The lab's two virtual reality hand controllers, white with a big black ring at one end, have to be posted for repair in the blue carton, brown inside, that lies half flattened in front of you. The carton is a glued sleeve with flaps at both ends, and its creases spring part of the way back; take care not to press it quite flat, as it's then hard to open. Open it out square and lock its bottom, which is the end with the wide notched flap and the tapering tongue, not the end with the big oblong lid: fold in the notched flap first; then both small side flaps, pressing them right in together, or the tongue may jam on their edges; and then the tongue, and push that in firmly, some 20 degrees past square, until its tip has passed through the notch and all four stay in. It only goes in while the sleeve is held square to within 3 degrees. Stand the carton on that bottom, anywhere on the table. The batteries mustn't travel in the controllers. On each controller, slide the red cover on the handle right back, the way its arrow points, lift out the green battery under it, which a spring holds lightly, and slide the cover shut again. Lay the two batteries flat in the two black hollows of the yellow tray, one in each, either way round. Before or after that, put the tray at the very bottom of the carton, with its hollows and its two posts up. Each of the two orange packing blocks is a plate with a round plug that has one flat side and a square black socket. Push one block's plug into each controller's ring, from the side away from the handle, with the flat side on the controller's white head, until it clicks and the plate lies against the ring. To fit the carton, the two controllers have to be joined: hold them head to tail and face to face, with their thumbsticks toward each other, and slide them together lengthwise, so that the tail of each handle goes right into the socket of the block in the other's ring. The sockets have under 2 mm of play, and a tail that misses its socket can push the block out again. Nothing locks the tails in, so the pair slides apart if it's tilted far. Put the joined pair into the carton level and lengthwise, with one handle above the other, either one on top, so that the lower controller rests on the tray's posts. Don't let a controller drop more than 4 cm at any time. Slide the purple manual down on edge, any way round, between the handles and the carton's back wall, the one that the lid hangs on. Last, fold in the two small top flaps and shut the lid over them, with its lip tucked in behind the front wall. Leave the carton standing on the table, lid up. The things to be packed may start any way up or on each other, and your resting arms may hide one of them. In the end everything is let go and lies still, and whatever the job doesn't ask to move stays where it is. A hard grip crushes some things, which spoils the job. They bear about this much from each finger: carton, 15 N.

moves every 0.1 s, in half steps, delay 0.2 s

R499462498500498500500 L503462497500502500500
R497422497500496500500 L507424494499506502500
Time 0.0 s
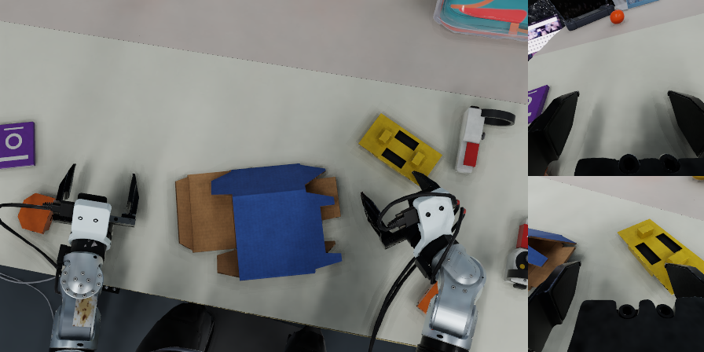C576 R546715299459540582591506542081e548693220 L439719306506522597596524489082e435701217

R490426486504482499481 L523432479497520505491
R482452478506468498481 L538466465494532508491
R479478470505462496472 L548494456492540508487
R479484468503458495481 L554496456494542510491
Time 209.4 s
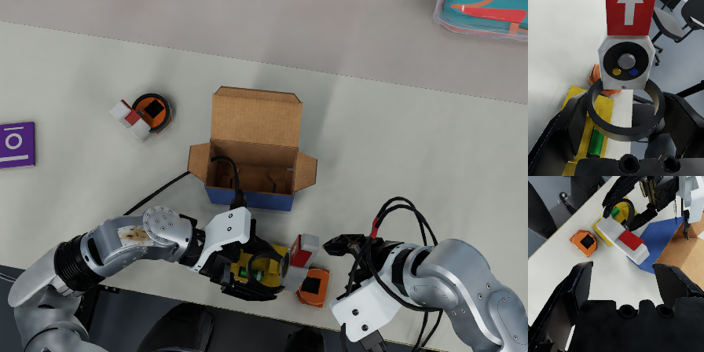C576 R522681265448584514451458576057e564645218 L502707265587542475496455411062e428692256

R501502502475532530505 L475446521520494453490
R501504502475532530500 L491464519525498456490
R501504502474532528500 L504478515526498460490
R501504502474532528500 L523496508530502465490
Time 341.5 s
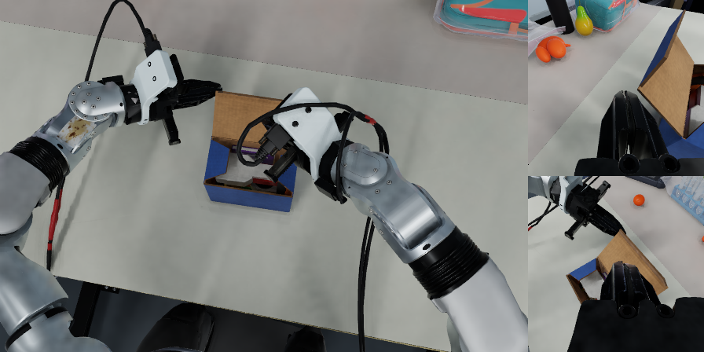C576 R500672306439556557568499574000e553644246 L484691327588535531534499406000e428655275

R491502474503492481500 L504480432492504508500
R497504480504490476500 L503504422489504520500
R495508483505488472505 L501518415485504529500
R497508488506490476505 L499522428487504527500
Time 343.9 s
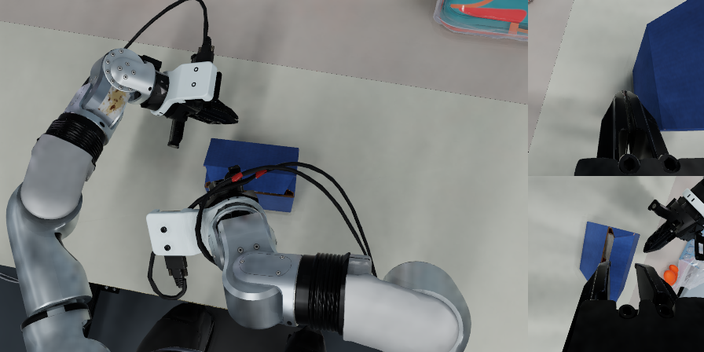C576 R487676286483586548483449584023e531625251 L490699318580559490489497401000e441658281

R507500509504500491500 L501514487
R509500510 L498510484
R510500512 L497508480
R508500512 L500510484
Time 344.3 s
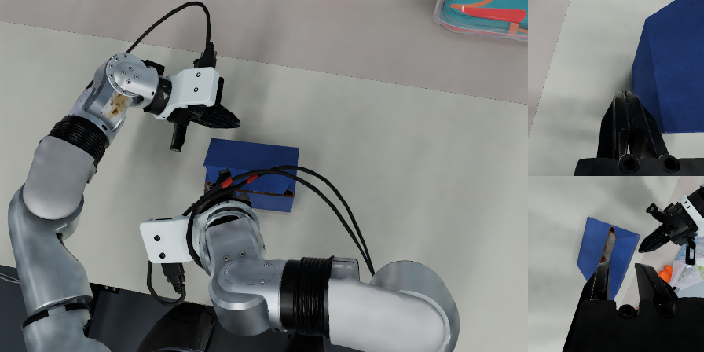C576 R486676286486586549478449583023e528624251 L490700317580559489488498401000e441659281

R507498511 L500508492
R507498509 L499508496
R504500505 L499506496
R503500503 L499508496
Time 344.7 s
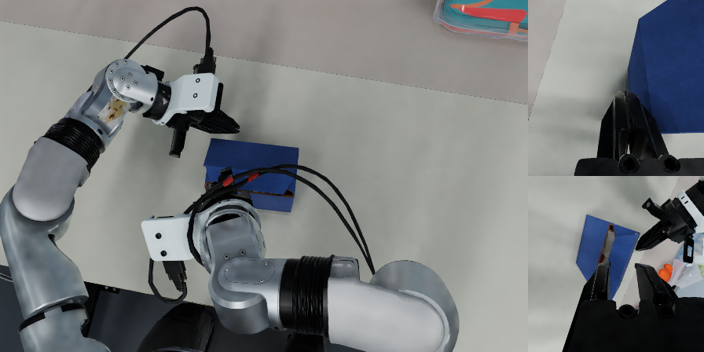C576 R487676286487586550478449583023e528624251 L490701316580559489488497401000e439658280

L499506496
L499504496
L499504498
hold
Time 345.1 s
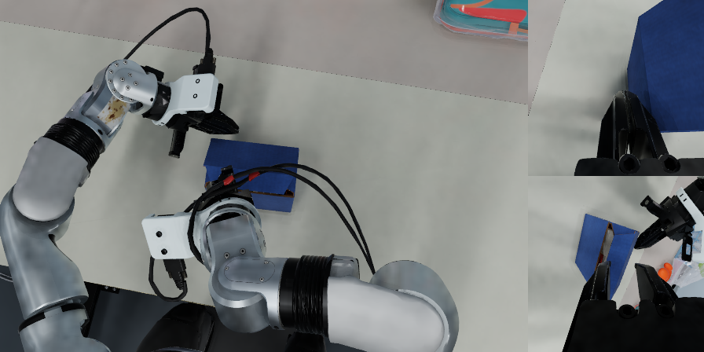C576 R487676287487586550479448583023e528624251 L490701315580559488488497401000e439658280

hold
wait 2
R497514519500498500500
R494528537
R492534546500494500500
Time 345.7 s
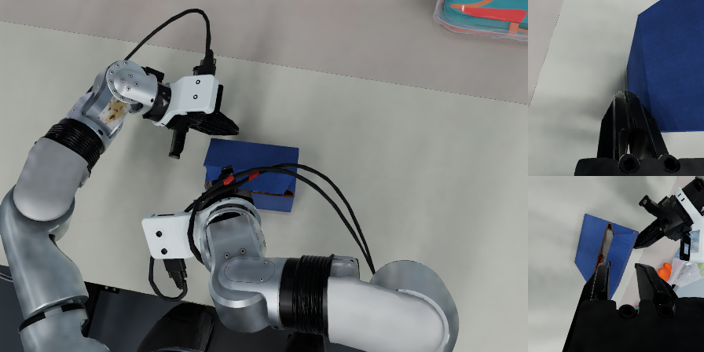C576 R487676287487586550479448583023e528624251 L490701315580559488488497401000e439659280

R492534546
R496526532
R497522519
R498510509
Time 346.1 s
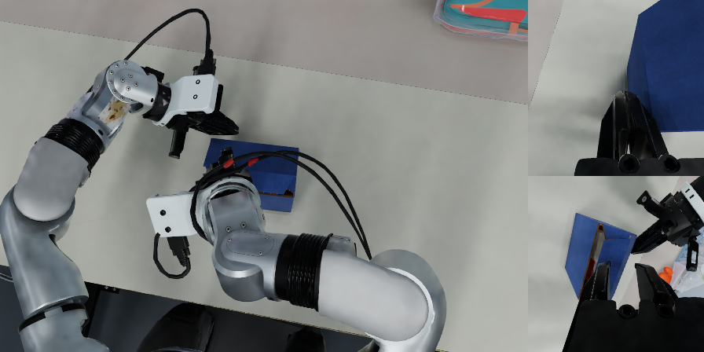C576 R487683294486586550477449583023e527628254 L490701315580559488488497401000e439659280

R497504503
R496510499
R495522497
R498528499
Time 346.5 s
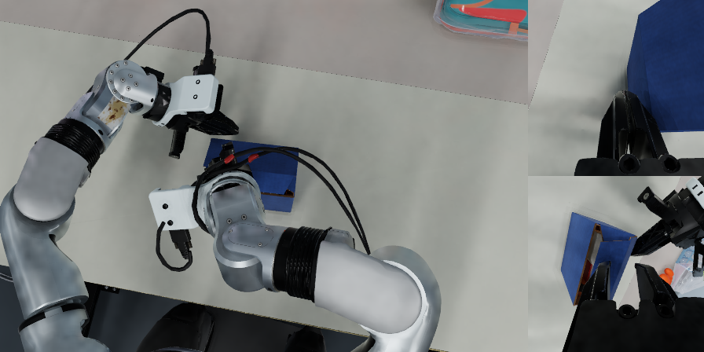C576 R487685296486586550477448582023e527631256 L490701315580559488488497401000e439659280

R498528501
R500524506
R502516516
R500504516
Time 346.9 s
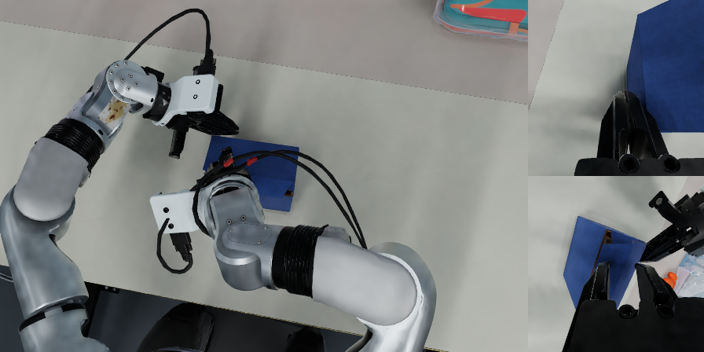C576 R486690296485586549476449583023e527633257 L490701315580559488488497401000e439659280

R501500512
R500502508 L501500496
R502506506 L501500496
R501508504504500501495 L501500496
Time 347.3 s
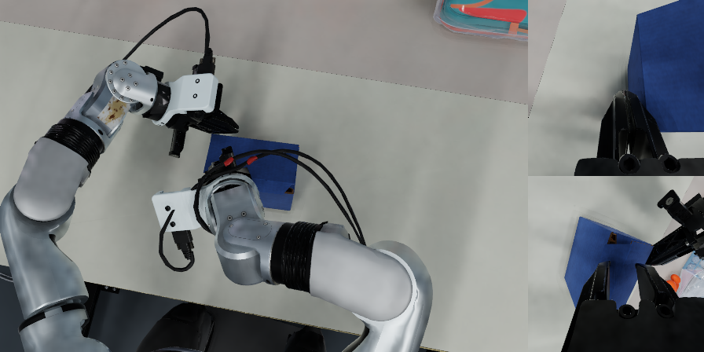C576 R486692296486587547476450583023e526635258 L490701316580559489489497401000e439659280

R503510503506500500495
R504510505506500500495
R504510505
R504510507
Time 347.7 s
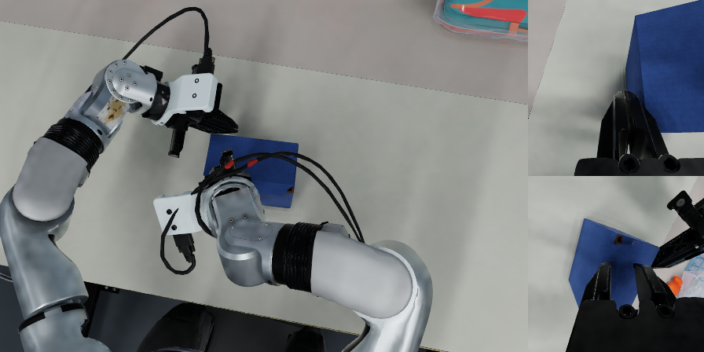C576 R486694296485587547475450583019e527636258 L489701316580559489489497401000e439658280

R504514505 L501502496
R502514501 L501502496
R503514495 L501502496
R502512493 L502504493
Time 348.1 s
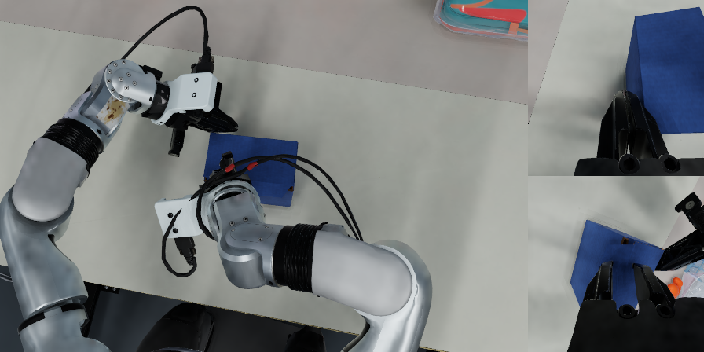C576 R486695296484586548475449582018e527637259 L489701316580559490489498401000e439658280

R503512495 L502504493
R504492476 L502504493
R503474458 L502504493
R507454428 L503504495
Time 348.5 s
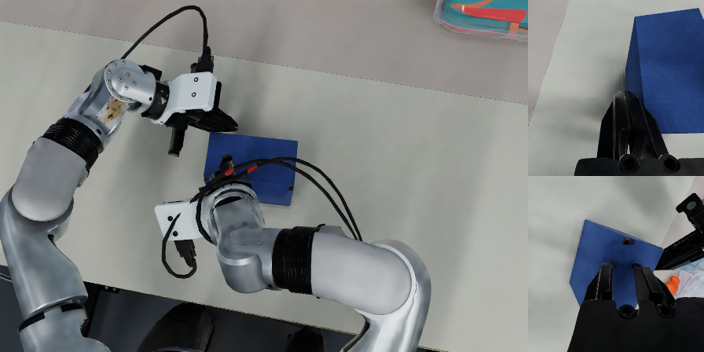C576 R486695295485584551476446581017e527636258 L489701316580559490489498401000e439658280

R504444410 L499502504
R501464429 L499500504
R500486461 L499500504
R498498486
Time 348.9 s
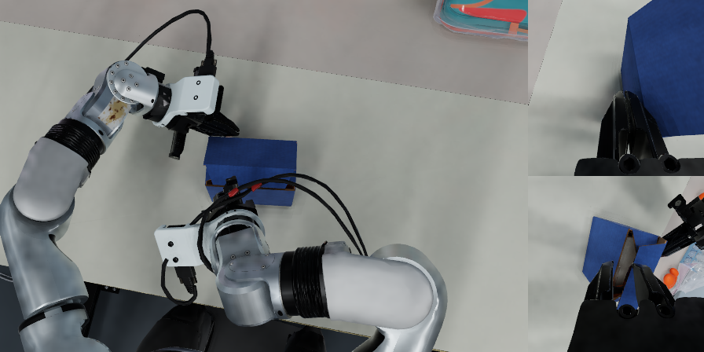C576 R488688285486585551477447581017e529632256 L490701315580559487487496401000e439658280

R498498492
R496498495
R496498495
R497498497
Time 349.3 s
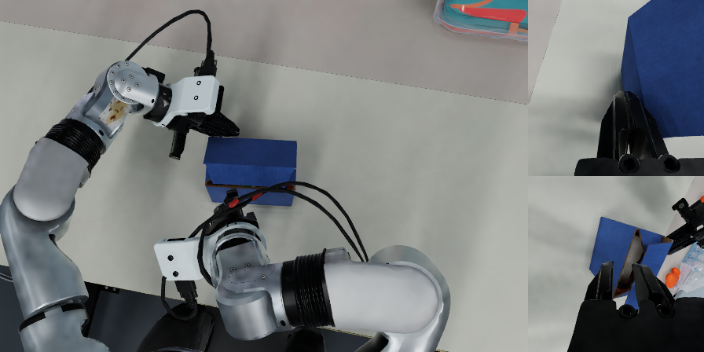C576 R488687283486585551477447582017e529631255 L490702315580559487487496401000e439659280

hold
hold
hold
hold
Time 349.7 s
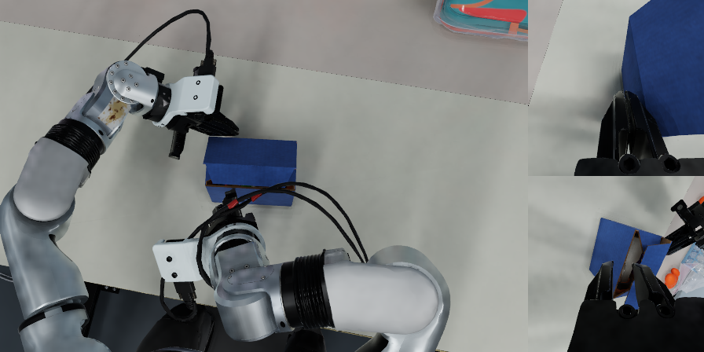C576 R488687282486585550476448582017e529631255 L490702315580559488488496401000e439659280

R496492524500498500500
R493484550500494500500
R492474575504492501508
R493472579504492499508
R496490561504494499505
R502508543
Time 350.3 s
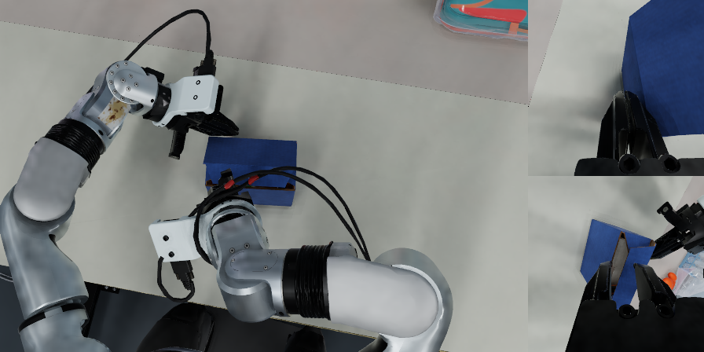C576 R486684289484586548474449582022e529630255 L490702315580559488488496401000e439659280

R501514520
R503508512
R502512508
R502524508
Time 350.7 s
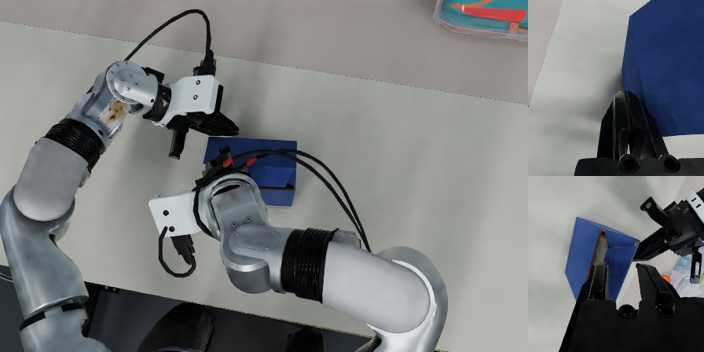C576 R486685295483586548472449581025e528631256 L490702315580559488488496401000e439659280

R503528512
R504526513
R505520519
R506518523
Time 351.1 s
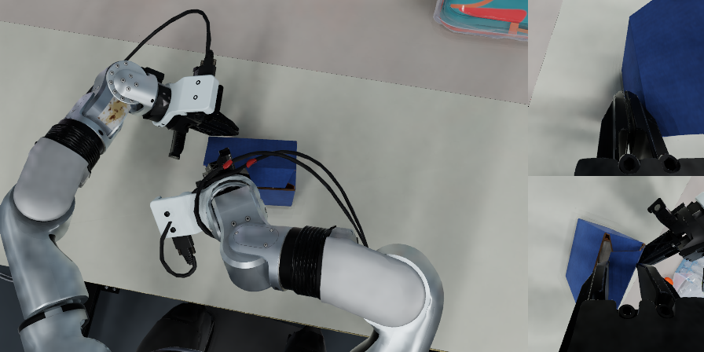C576 R486688295482586548472449581025e528633257 L490702315580559488488496401000e439659280

R505508519
R506504513
R507506509
R506510507
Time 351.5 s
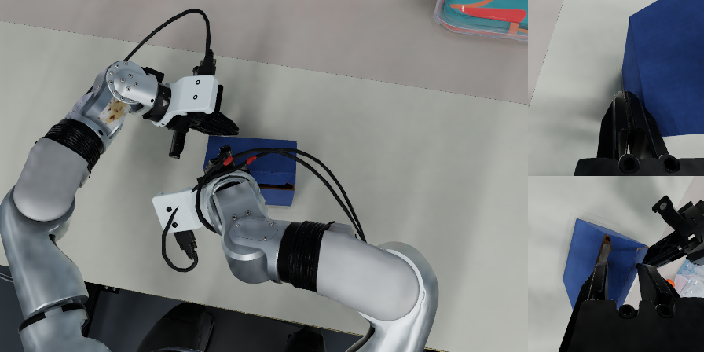C576 R486691297482586548472449581025e528635258 L490702315580559488488497401000e439659280

R505514505502502499493
R507516502502502499493
R506518500501502498493
R508520500
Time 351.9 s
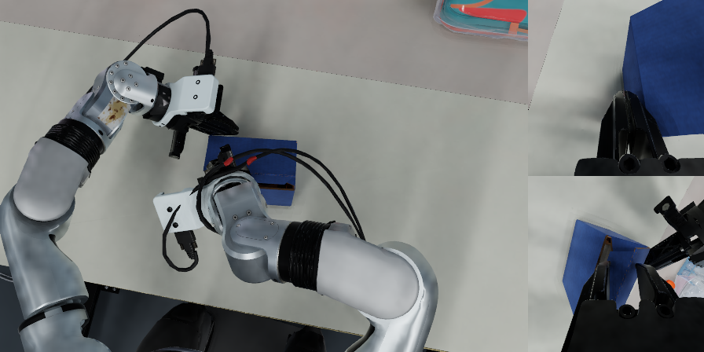C576 R485692297481586548472448581021e528636258 L490702315580559488488497401000e439659280

R508522500501502498495
R508524498
R509524493499502498506
R507522488
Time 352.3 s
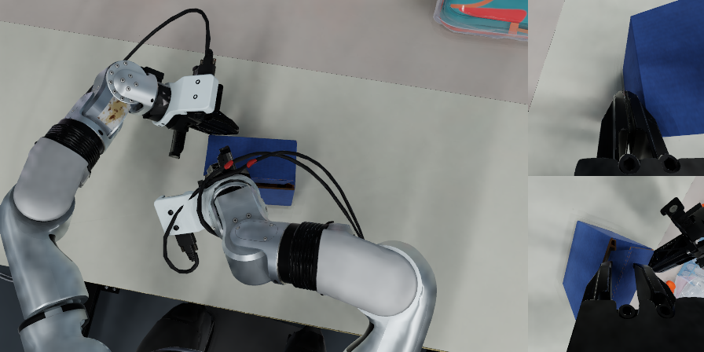C576 R485694297481585549472447580019e528637258 L490702316580559489488497401000e439659280

R508516490
R508514492
R507494473
R508474454
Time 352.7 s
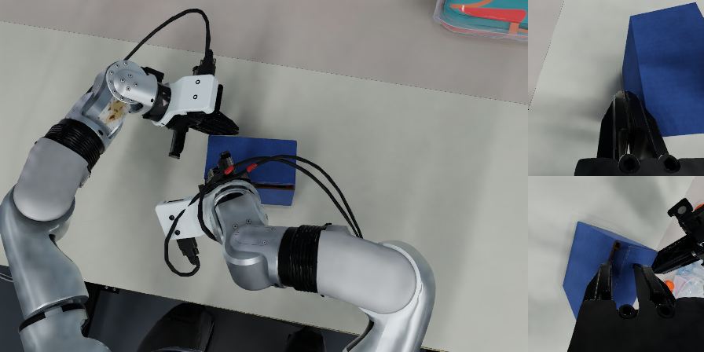C576 R485695297481584551472445579019e528638259 L490702315580559488488497401000e439659280

R513454428
R513444418
R512466439498498499514
R506488467
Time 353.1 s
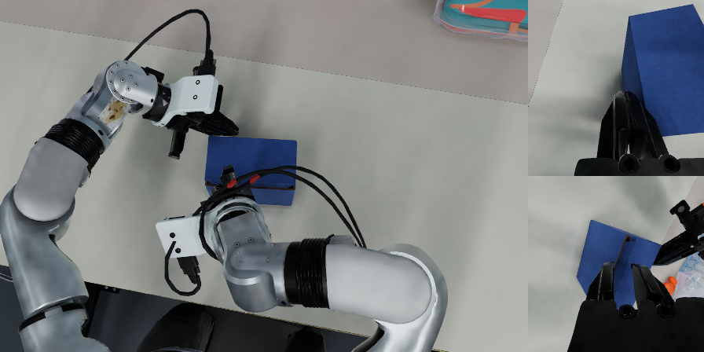C576 R488689287483585550473447581015e530634256 L490702315580559488488496401000e439659280

R500498494500500500493
R500498500500502500487
R501498502502500499493
hold
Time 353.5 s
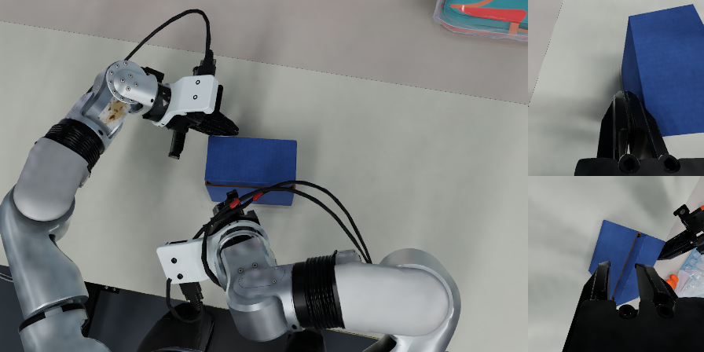C576 R488687282483586549472448581016e532631255 L490702315580559488488496401000e439659280

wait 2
R508500529500500500493
R514498552500500500493
R515496556
R516500550502500501492
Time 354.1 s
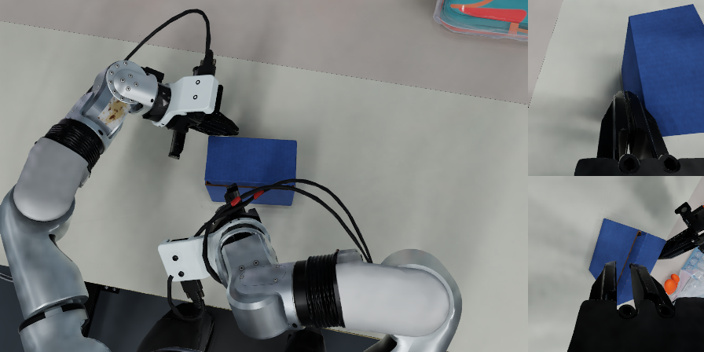C576 R489687286483586548472449582008e532632255 L490702315580559488488496401000e439659280

R514504544502500501492
R514504542
R511504534
R506508523
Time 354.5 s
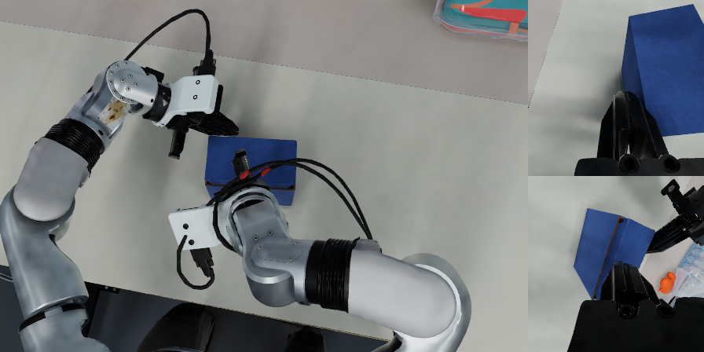C576 R491687292482586548472449581000e534632254 L490702315580559488488496401000e439659280

R504514515
R503516510
R503516510
R502516508
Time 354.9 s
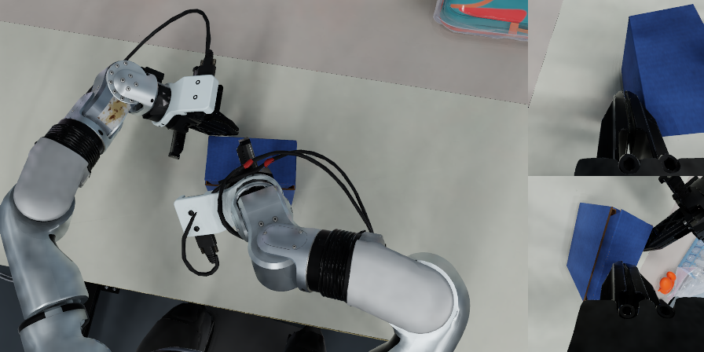C576 R492689296482586548472449581000e534634255 L490702315580559488488496401000e439659280

R502516508
R502508506
R501504504
R501500504
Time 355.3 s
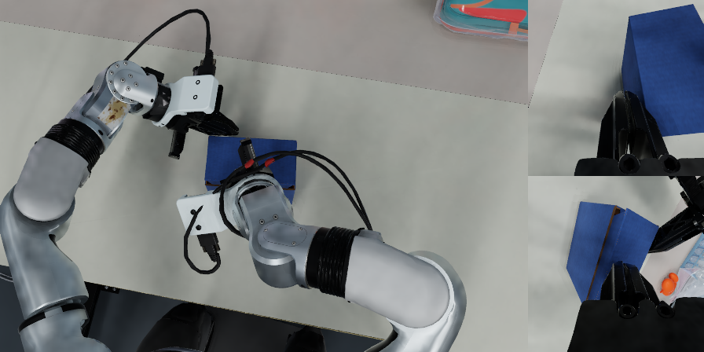C576 R492692297482586548472449581000e534635256 L490702315580559488488496401000e439659280

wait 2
R501506502
R500514500
R501512502
R501512502
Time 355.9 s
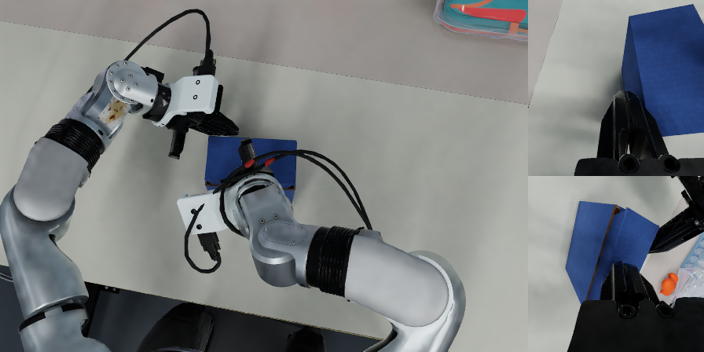C576 R492692297482586549472448581000e534636256 L490702315580559488488496401000e439659280

R500514500
R502514499
R501516498
R501518498
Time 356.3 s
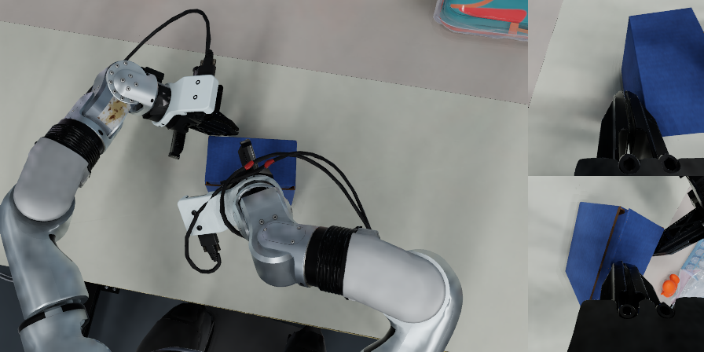C576 R492695297482585549472448581000e534637257 L490702315580559488488496401000e439659280

R501516498
R499514496
R500520494
R502522493
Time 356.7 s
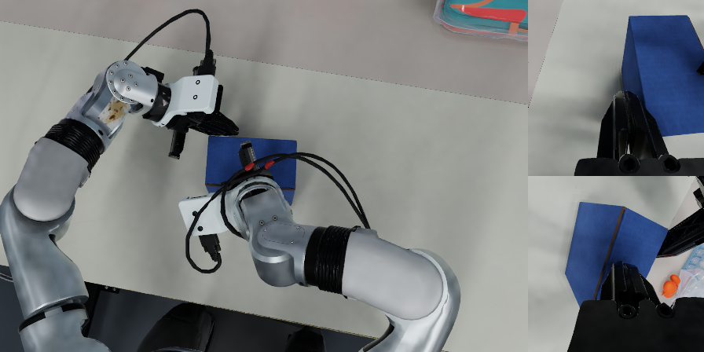C576 R492696298482585550473447580000e534639257 L490702315580559488488496401000e439659280

R500500500500500500500
R500500500
hold
hold
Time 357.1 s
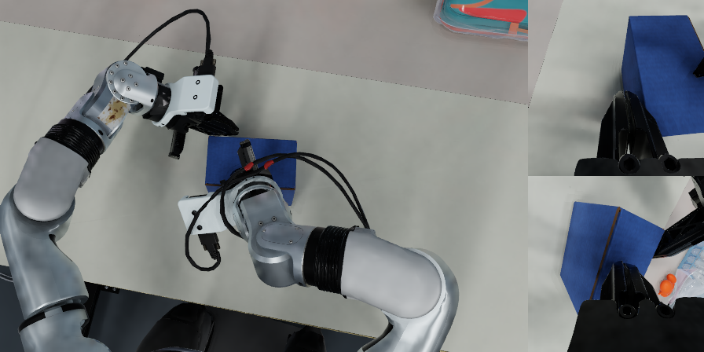C576 R492696298481583552473444579000e534639257 L490702315580559488488496401000e439659280

hold
R497480466497500497500
R492456434493498496500
R488458427494498500500
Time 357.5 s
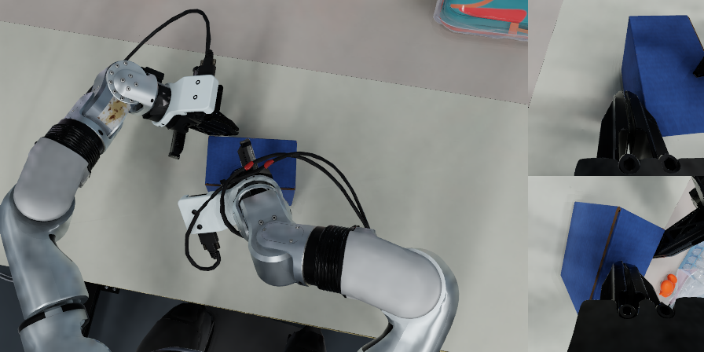C576 R492696298482584552473445579000e534638257 L490702315580559488488496401000e439659280

R489476445
R493490460
R494490472
R494490477
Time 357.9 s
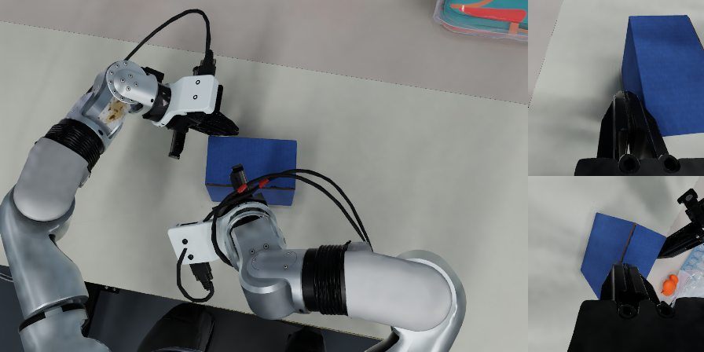C576 R490690288482585549471448580000e534634255 L490702315580559488488496401000e439659280

R495492481
R495492481
R495494483
R495494483
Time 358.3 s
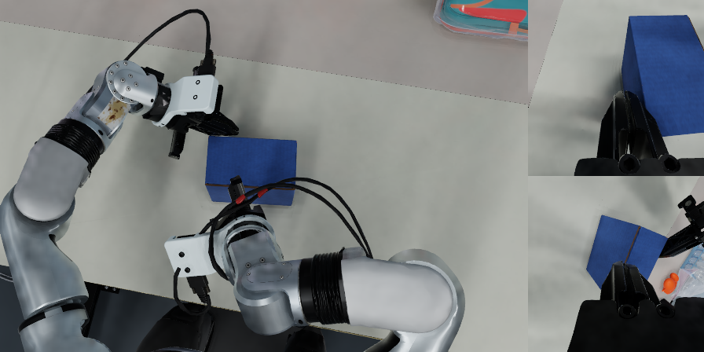C576 R490689284483585549472448580000e533633255 L490702315580559488488496401000e439659280

R494496487
R496496493
R497498497
hold
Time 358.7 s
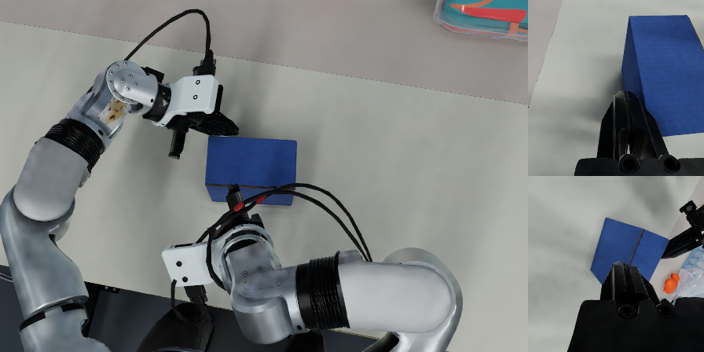C576 R489689282483586549472448581000e533633255 L490702315580559488488496401000e439659280

hold
hold
hold
hold
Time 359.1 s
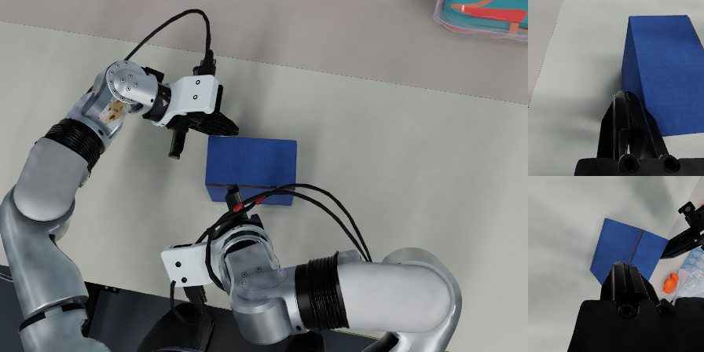C576 R489688282482585549472448580000e533633255 L490702315580559488488496401000e439659280

hold
R527486501498506509514 L487480512
R555472504498512517510 L473460524
R567466502498514523506 L464448537
R563472501500512523509 L460458519502486499514
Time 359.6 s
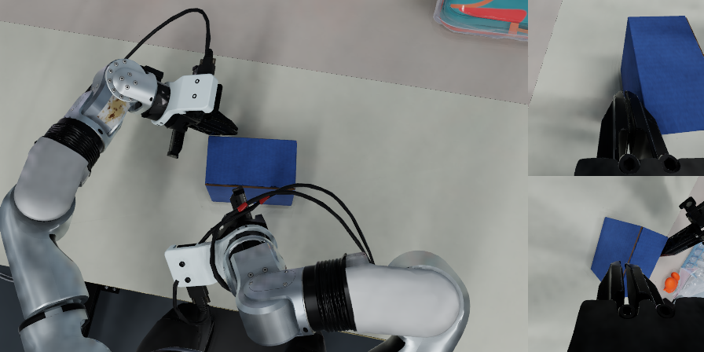C576 R494686282481585550479447582011e538633252 L488699316579560487486496401000e438657280

R565478501499512525509 L455468502502476499510
R563482501500510523505 L460478482498476501506
R565484503500510523511 L473490470494478502510
R567488502498510523511 L467490472496476501510
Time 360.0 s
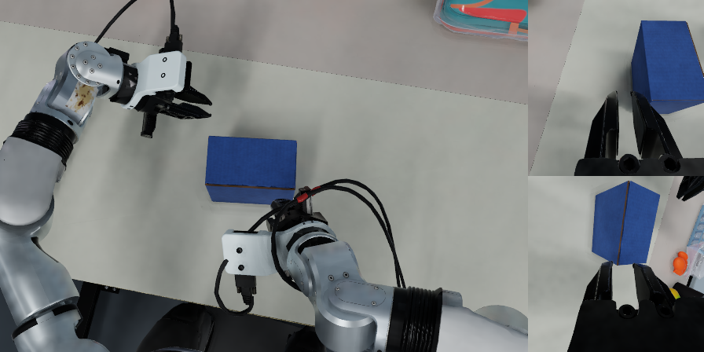C576 R508681283474581552497445584019e553634238 L479692319579561497498498400011e433652277

R565490503498512523506 L467490472496476499506
R566492505500512523510 L469490471496476499511
R570496506501512525509 L465488472496474501511
R568498506500512523505 L466488474496476501506
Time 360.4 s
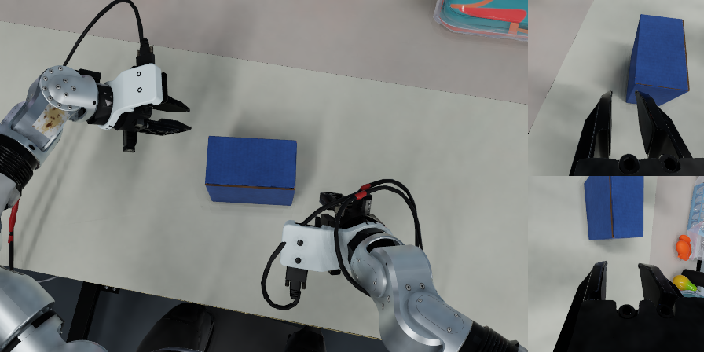C576 R518679283468578554511446584032e561637226 L473690315578562508512498401022e424647271

R568500506500512523500 L465490472496476501510
R574504505499514525500 L463492473496472501509
R574506505498514523500 L464492475496474501505
R569510504498514523500 L468494474494476500500
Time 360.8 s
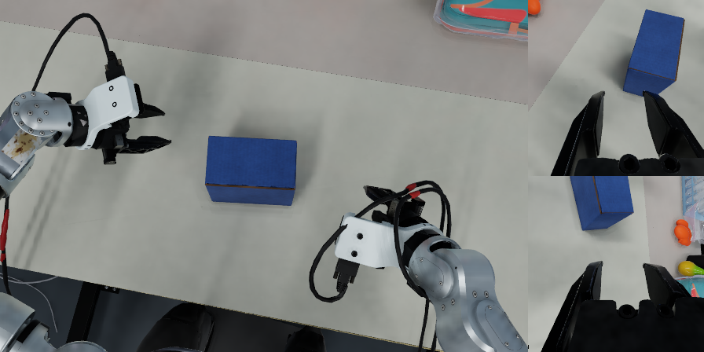C576 R531679283462573557526449582038e563639216 L466687311575563521528499404036e417644262

R563514503498514523500 L468494476496478499500
R559514502498514521500 L471494479496480501500
R549510503499512519500 L478498481496484501500
R532506502499508513500 L488500487496490501500
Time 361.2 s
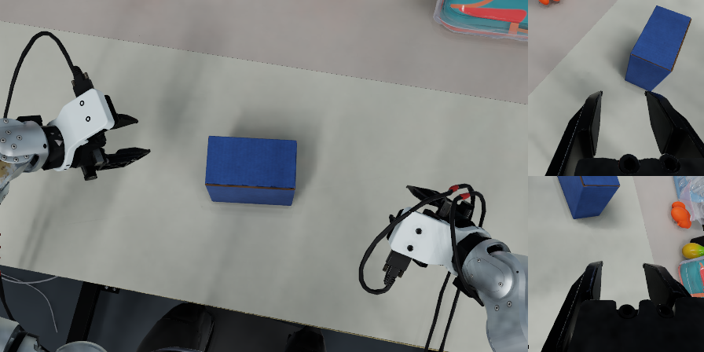C576 R543681284458568560539454580038e563640213 L459685308570564532542499409038e412642253

R514504498500504508500 L487496489498490499500
R503502497 L483496490498488499500
R501504498 L480496489498486501500
R503502497 L485496490498490501500
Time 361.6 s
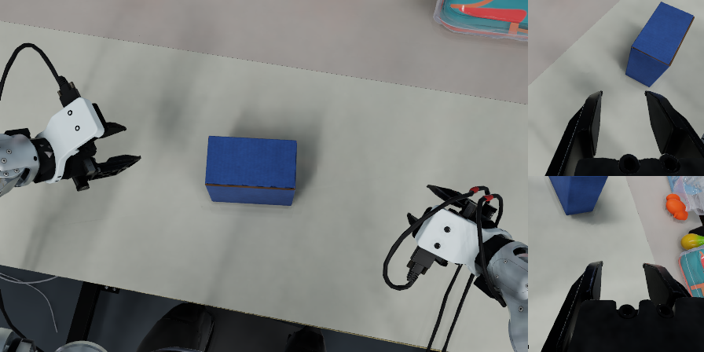C576 R548682285456566562545456578038e563641213 L455684305567565537550498413038e411641248

R503502497 L487498489498490501500
L487498491498490501500
L487498491498490501500
L490498492498492499500
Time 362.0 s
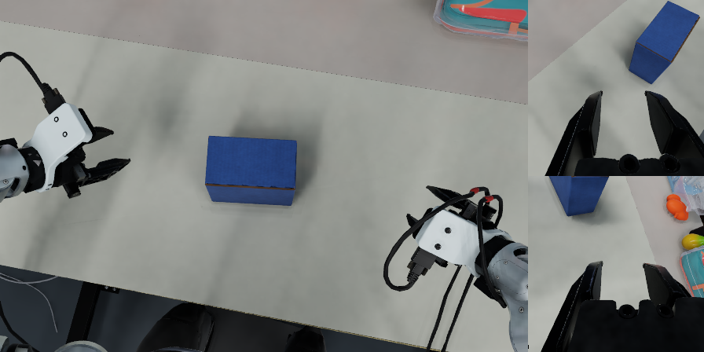C576 R548682284456565562546457578038e563641213 L453683304564565541555499416038e410641245

L492500494
L497502497
hold
hold
